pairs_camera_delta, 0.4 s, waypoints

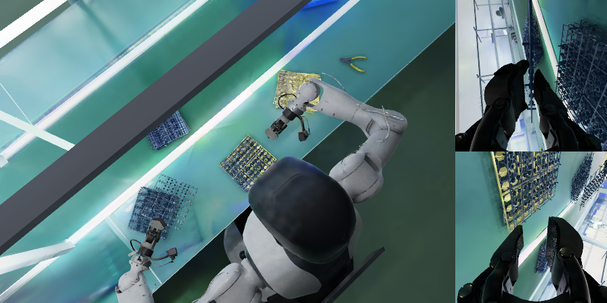R 185 -67 1320, -56 70 43, -37 26 -89, 25. L -273 284 1243, 37 -84 39, -9 39 92, 4. Camera 1394, 0 -17 -99

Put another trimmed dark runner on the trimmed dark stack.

R: position x=+0 y=+0 z=+0 rotation rx=+0.1 ry=+0.0 rz=+0.0 grip=+1 | L: position x=-43 y=+30 z=-4 rotation rx=+0.1 ry=-1.0 rz=-4.8 grip=-4
